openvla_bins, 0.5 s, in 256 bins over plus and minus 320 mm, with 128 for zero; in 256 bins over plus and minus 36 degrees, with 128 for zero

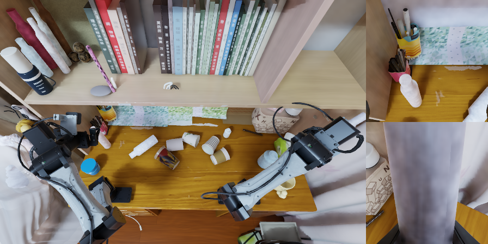R 480 71 602, 67 0 74, 47 77 -42, 37. L -393 32 685, 0 -39 92, 100 2 1, 98. Camera 911, 1 -54 -84

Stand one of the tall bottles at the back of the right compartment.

134 96 94 150 160 93 0 128 128 128 128 128 128 255
